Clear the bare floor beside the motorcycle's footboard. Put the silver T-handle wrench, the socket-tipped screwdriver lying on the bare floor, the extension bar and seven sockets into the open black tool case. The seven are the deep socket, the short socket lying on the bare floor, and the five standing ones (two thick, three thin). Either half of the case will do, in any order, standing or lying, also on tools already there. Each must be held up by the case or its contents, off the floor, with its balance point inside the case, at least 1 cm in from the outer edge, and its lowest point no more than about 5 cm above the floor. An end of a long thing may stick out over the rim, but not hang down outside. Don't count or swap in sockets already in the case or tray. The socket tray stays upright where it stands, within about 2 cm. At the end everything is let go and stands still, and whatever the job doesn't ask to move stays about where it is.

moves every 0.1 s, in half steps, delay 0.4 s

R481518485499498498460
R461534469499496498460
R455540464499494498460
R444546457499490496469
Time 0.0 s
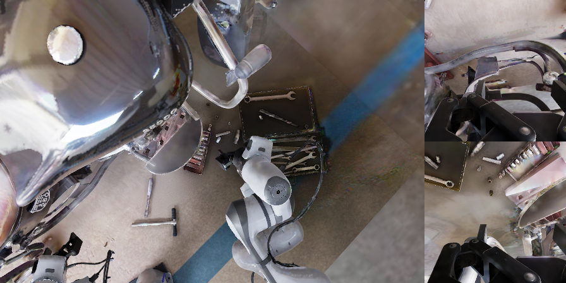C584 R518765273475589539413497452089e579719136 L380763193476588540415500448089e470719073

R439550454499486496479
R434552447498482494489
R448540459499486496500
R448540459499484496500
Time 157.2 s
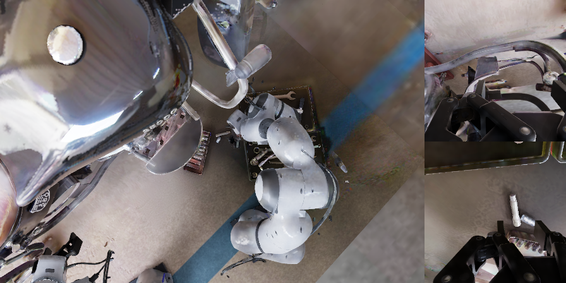C584 R520843293467594508502509400046e557709239 L380763193476588540415500448089e470719073

R494500502495496504500
R494500502495496504500
R494500502495496504500
R493500501495496504500
R494502502
R496504501
R497502500
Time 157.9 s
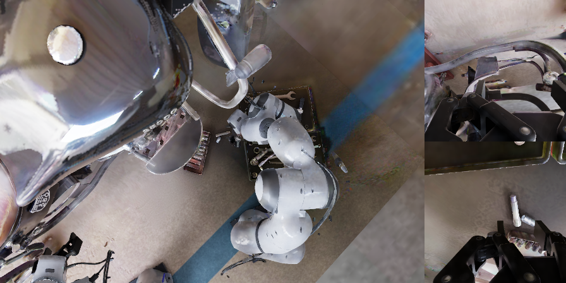C584 R520842293467594507502508400046e557709239 L380763193476588540415500448089e470719073

hold
hold
hold
R496522501
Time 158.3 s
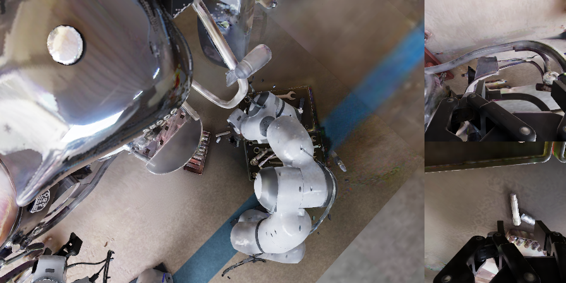C584 R520842294466594506503507400046e557709240 L380763193476588540415500448089e470719073

R493542501
R493542501
R492552503
R493550508
R496542511
R496538511
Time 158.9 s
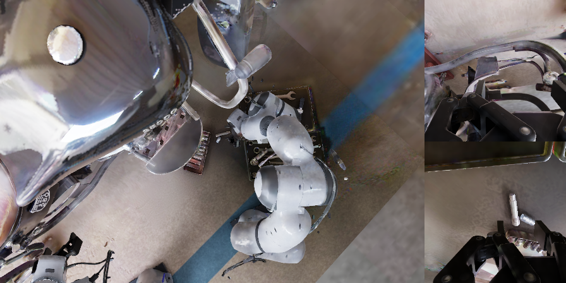C584 R519844293465594504504506400046e557711241 L380763193476588540415500448089e470719073

R496534511e494514515
R494530512e494512512
R497524510
R499524508505502496500
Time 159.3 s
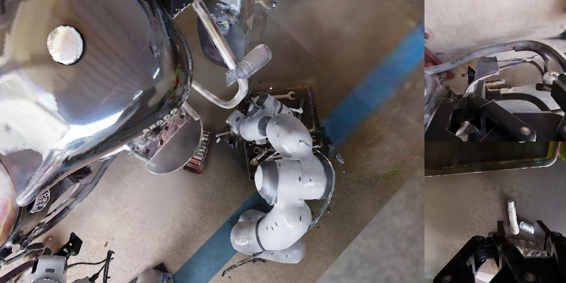C584 R519850292465594503504505400046e558714245 L380763193476588540415500448089e470719073

R499524508505502496500
R500526510505502496500
R499526508
R501520507
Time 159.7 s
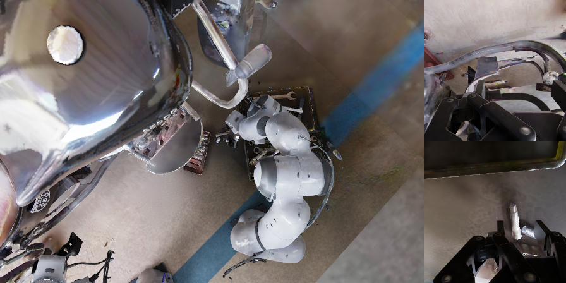C584 R518853293464593503504505400046e558716247 L380763193476588540415500448089e470719073

R501516507
R501510507
R502508509
R502506509
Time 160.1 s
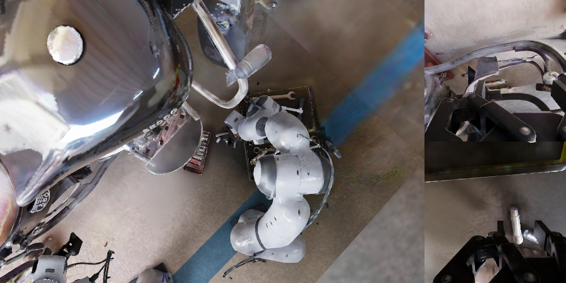C584 R517856293465593503504505400046e558717248 L380763193476588540415500448089e470719073

R502506509
R501508507
R501508507
R501508507
R501508507
R501508507
R501506504
R498504501
hold
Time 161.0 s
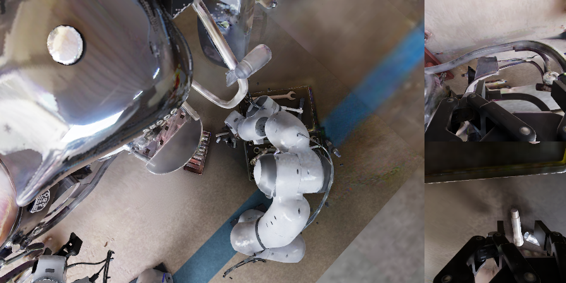C584 R517857293465594503504505400046e558718249 L380763193476588540415500448089e470719073

hold
hold
R498500497500500500460
R498500497500500500460
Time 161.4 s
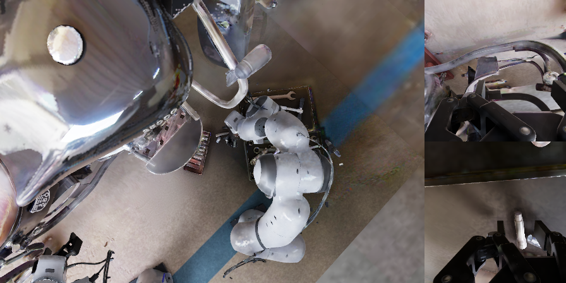C584 R518857294466594505503506400046e558718249 L380763193476588540415500448089e470719073

R498500497500500500460
R498500497500500500467
R499500496500500500477
R500500497500500500486
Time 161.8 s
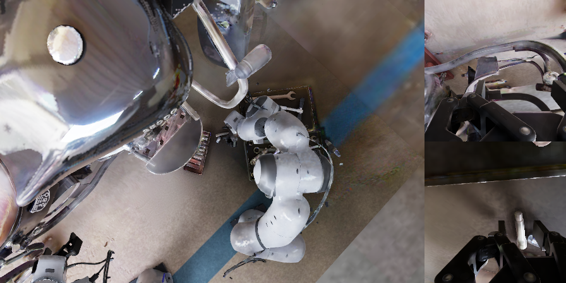C584 R518857294466594505503507400038e558718249 L380763193476588540415500448089e470719073

R500500497500500500486
R500500497500500500486
hold
hold
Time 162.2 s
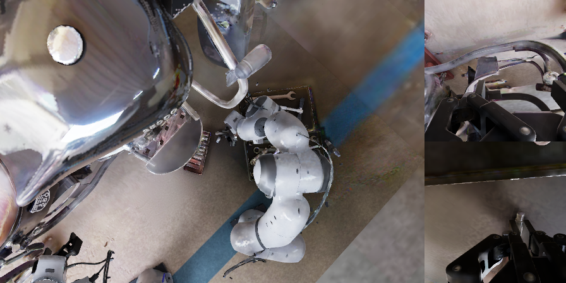C584 R517857294466594505503507400014e558718249 L380763193476588540415500448089e470719073

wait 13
R505464496
R510426497
R525402493500504500490
R541384491500506500490
R569398485500518497490
R592418475500528497490
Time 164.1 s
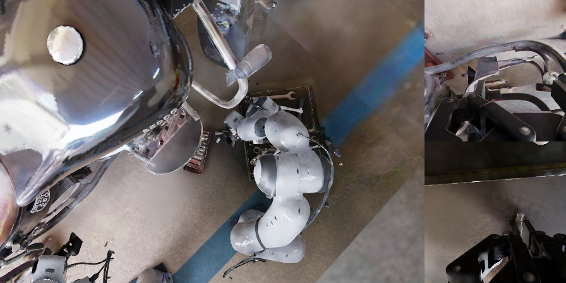C584 R517857294466594505503507400014e558717248 L380763193476588540415500448089e470719073

R598440470499534498490
R601458464497538500490
R598468467498542501490
R589474471500540500490
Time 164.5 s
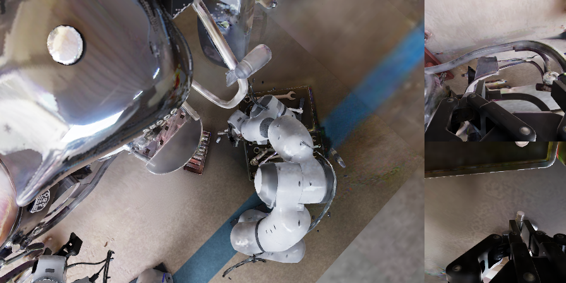C584 R521846293465594507501507400014e558711242 L380763193476588540415500448089e470719073

R590476476503540500490
R594476478504540499490
R591476480504538499490
R595476479504538499490
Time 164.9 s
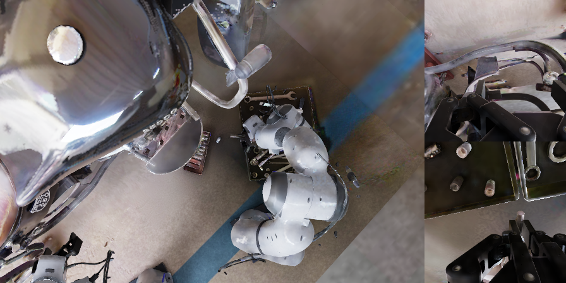C584 R535843287467594510484505401014e562705233 L380763193476588540415500448089e470719073

R597476481504540499490
R592476485506538498490
R595476482506538498490
R598476482506540498490
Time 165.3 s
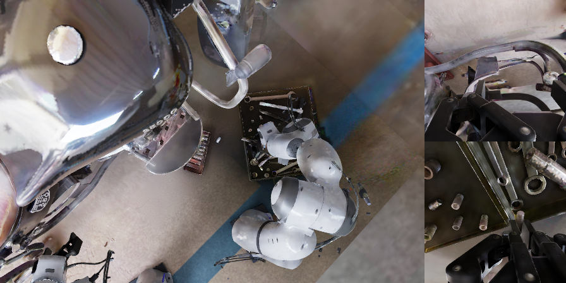C584 R548843282470594515466504406014e567703228 L380763193476588540415500448089e470719073

R593476483506538498490
R598476482506538498490
R601476483506540498490
R596476484506538498490
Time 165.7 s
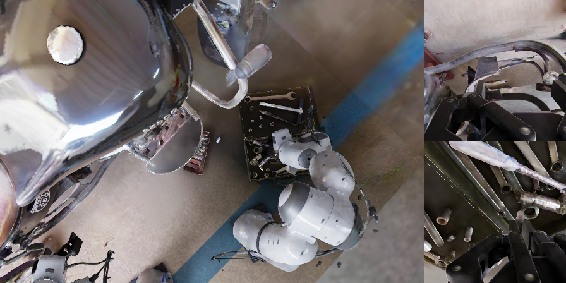C584 R560843278473594520449504414014e570701222 L380763193476588540415500448089e470719073

R599478484506538498490
R601478483505538496490
R597478485505538496490
R593484486505532496490
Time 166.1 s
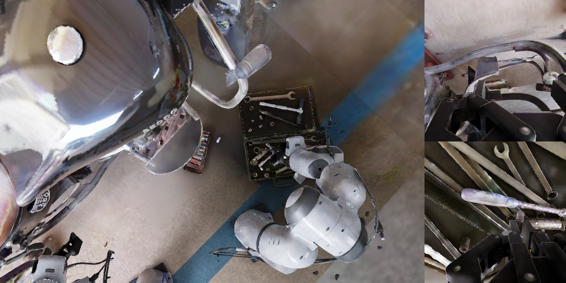C584 R573843274478594525434504425014e573700217 L380763193476588540415500448089e470719073

R583488489506526498490
R572492492506518498490
R564496494504514499490
R549498498504510499490
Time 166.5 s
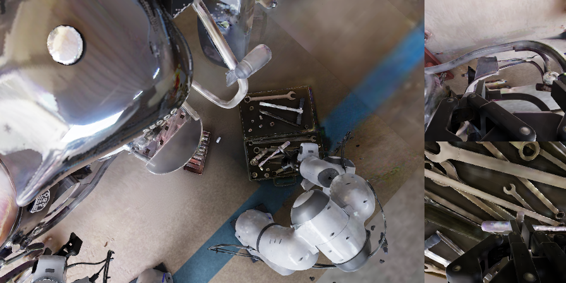C584 R586843269483594528422505438014e576700214 L380763193476588540415500448089e470719073

R538506503503506500490
R529510508
R526514508
R525514509
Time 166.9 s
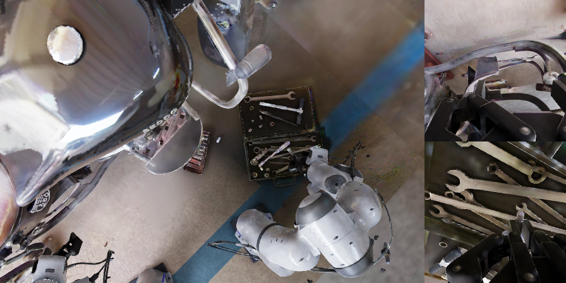C584 R594843266487594531416506446014e578700212 L380763193476588540415500448089e470719073

R525514509
R525512509e529512495
R523510510e528510494
R521504511
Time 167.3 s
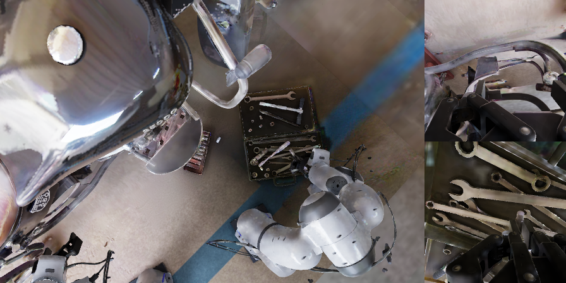C584 R596845266487594531416506447014e580701212 L380763193476588540415500448089e470719073

R521498511
R520494512
R519492515
R519490515504500499514
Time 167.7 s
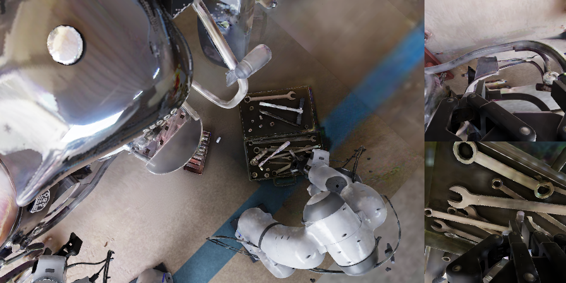C584 R597848265487594531415506447014e583702212 L380763193476588540415500448089e470719073

R519490515504500499513
R521490514504500499513
R521492514504500499505
R521492514
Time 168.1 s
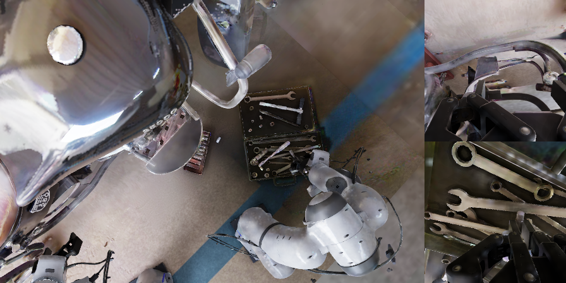C584 R597849265487594531415505447014e584703212 L380763193476588540415500448089e470719073

R519492515
R519492515
R519492515
R518492514
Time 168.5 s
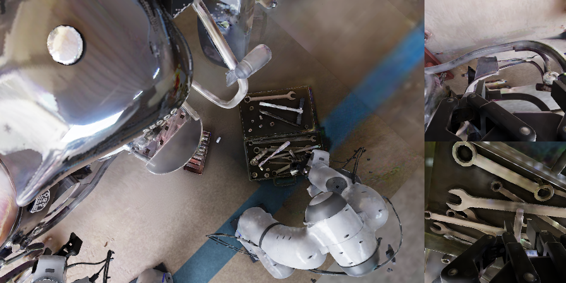C584 R597849265487594531415505447026e584703212 L380763193476588540415500448089e470719073

R514492512
R507494509
R503496508
R502496506
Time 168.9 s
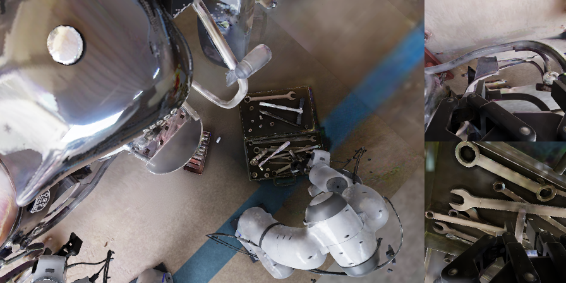C584 R598848265487594531415506447026e585703211 L380763193476588540415500448089e470719073

R501496507
R501496507
R501496507
R501496507
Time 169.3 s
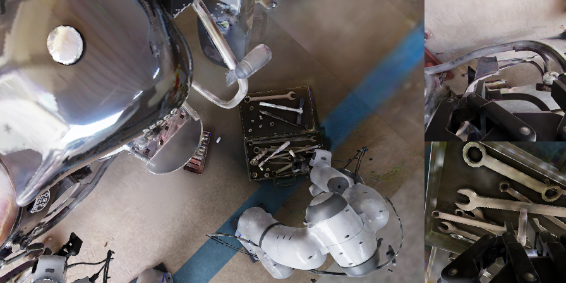C584 R599848266488594532415507447026e585703211 L380763193476588540415500448089e470719073

R501496507
R499496506
R498498504
hold
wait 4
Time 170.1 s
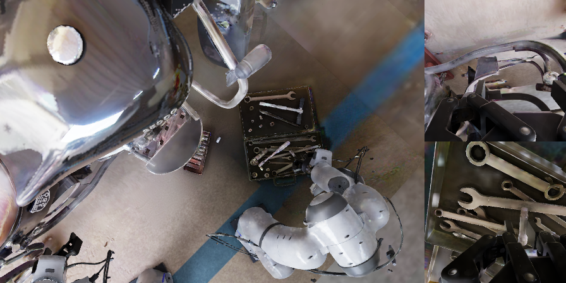C584 R600848267488594532415507447026e585703211 L380763193476588540415500448089e470719073

hold
hold
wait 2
R495464496
R488432494500500497500
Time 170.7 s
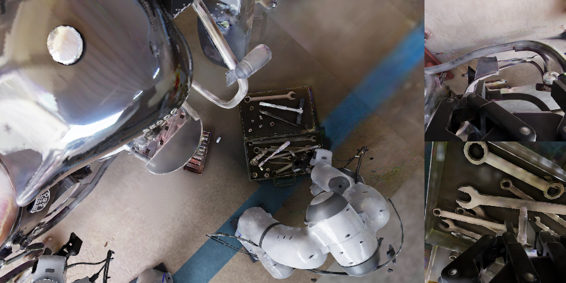C584 R599848267487594532415507447026e585703212 L380763193476588540415500448089e470719073

R453408501499508498518
R420392511499518496518
R403402519501524494516
R395416515502526496506
R399432507502528496500
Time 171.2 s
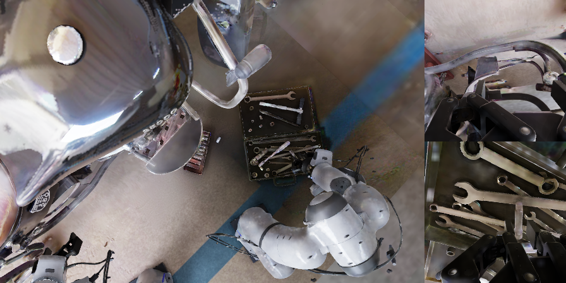C584 R597845266484593533416504447027e583702211 L380763193476588540415500448089e470719073

R428454495501524494500
R431464495501524494500
R430470498501526494500
R420472504501528494500
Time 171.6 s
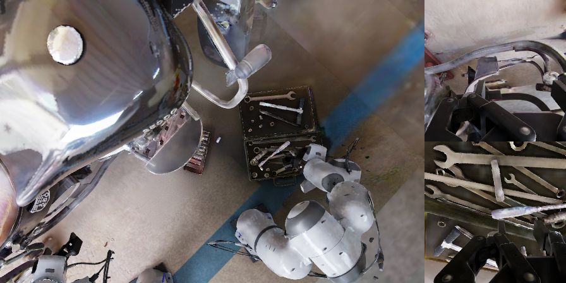C584 R584832271484593534411502454044e570696207 L380763193476588540415500448089e470719073

R436476502501524492500
R434484506503524490500
R431490505504526492500
R421496508505528494500
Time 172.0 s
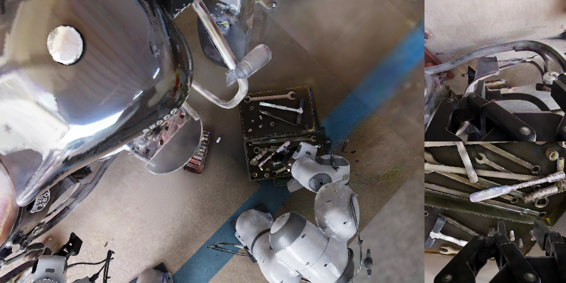C584 R572827273485592535407499463044e560693201 L380763193476588540415500448089e470719073

R435498507505526494500
R433504509505526494500
R432510510505528494500
R423516512505530496500e456500473
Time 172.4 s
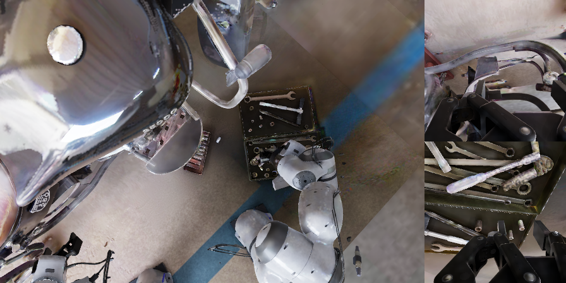C584 R561825275487592536404497472044e552692198 L380763193476588540415500448089e470719073

R438514508506526495500e465500474
R436518509506526495500
R436522512508526497500
R427528514506528498500
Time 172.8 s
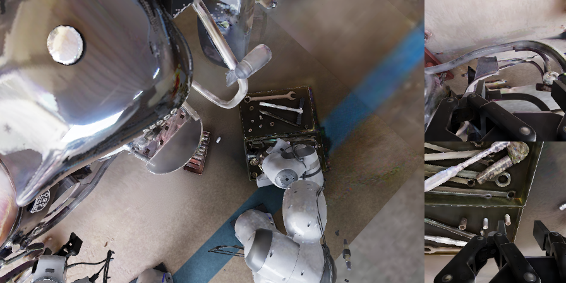C584 R549826277489592537402496482044e547692197 L380763193476588540415500448089e470719073

R442524510506524498500
R442530510504526499500
R443536511504528499500
R441544513503528500500
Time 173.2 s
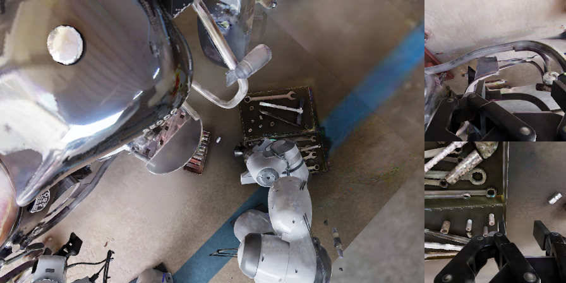C584 R537829280492592539400495492044e543692197 L380763193476588540415500448089e470719073

R453540508502524499500
R461540505502520499500
R470536503500516497500
R474534502500512497500
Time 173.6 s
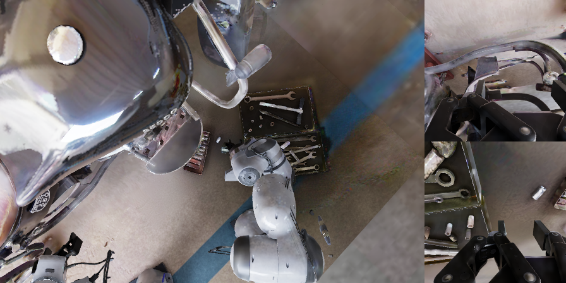C584 R525833282495591541400493501044e539693199 L380763193476588540415500448089e470719073

R475530504500510497500
R479526506500508497500
R482520509502506499500
R483516511503504498500
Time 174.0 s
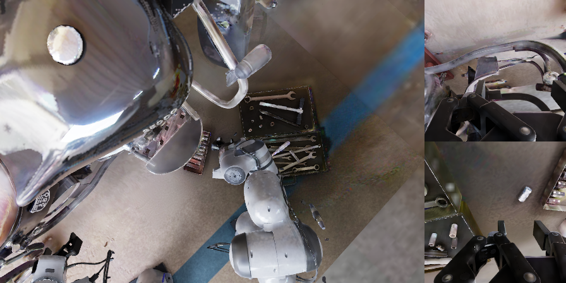C584 R517837284497591542401492509044e539693203 L380763193476588540415500448089e470719073

R486514511503504498500
R485512509503506498500
R482512509503506498500
R486510508505506496500
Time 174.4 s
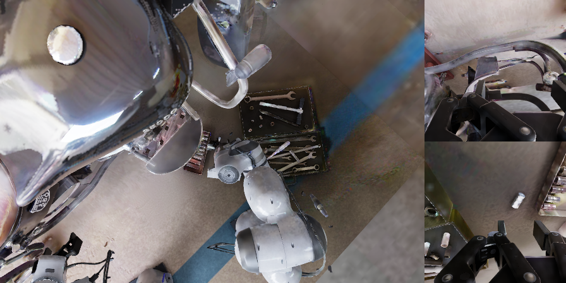C584 R514840283498591541401492512044e543694207 L380763193476588540415500448089e470719073

R489506506505504496500
R494504505505504496500
R498502504505504496500
R499500506505504496500
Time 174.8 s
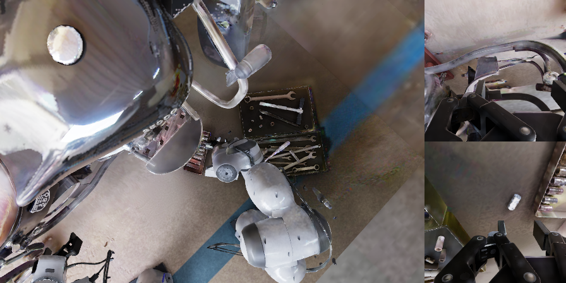C584 R512842284497591541401492513044e546694210 L380763193476588540415500448089e470719073

R501500504506504495500
R501500504506504495500
R501500504506504495500
R501500504506504495500
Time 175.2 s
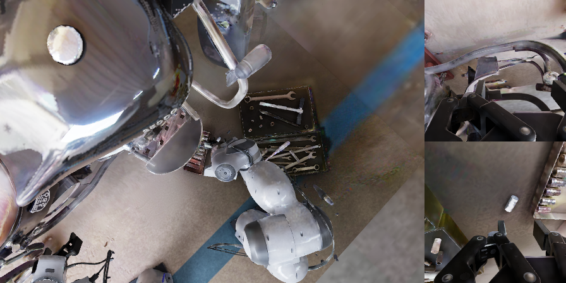C584 R511843284497591540401491513044e547695212 L380763193476588540415500448089e470719073

R501500504506504495500
R500500503505502496500
hold
R502498503
R502498503
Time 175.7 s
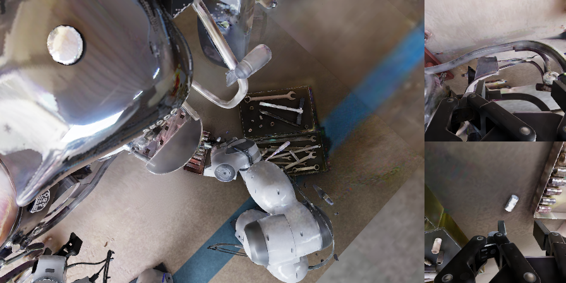C584 R511843285498591541401491514044e547695212 L380763193476588540415500448089e470719073

R502498503
R502498503
R502498503
R502498503
R502498503
R502498503
R504498502
R504498502
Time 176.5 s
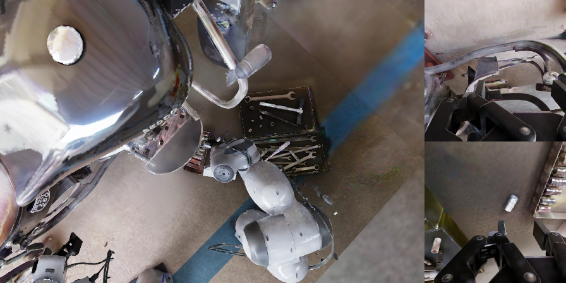C584 R510843285498591542401492514044e547695212 L380763193476588540415500448089e470719073

R506498501
R504500499
R504500499
R504500499
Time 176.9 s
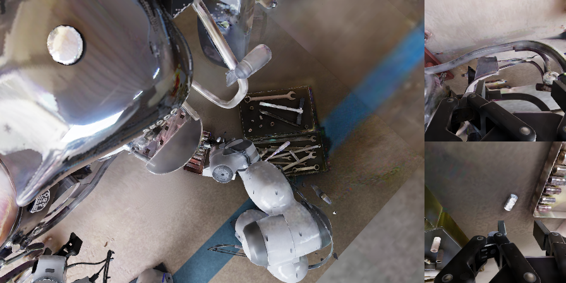C584 R510843285499591542401492514044e546695212 L380763193476588540415500448089e470719073

R504522505
R503540508
R498544507
R491550505495502504500
R490550503494502505500
R491542502494502505500
